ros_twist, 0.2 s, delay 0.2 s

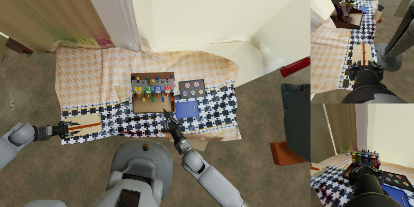R 436 -74 167, 77 57 -28, 59 -81 0, 0. L 253 385 69, 17 -47 -87, -94 -33 0, 36. Camera 364 -40 1082, 10 2 -99, 18 -98 0

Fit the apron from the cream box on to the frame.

right_twist: {linear: {x: 0.000, y: 0.000, z: 0.000}, angular: {x: 0.00, y: 0.00, z: 0.00}}
right_gripper: {position: 0.000}
left_twist: {linear: {x: -0.002, y: -0.002, z: -0.002}, angular: {x: 0.00, y: 0.00, z: 0.00}}
left_gripper: {position: 0.000}
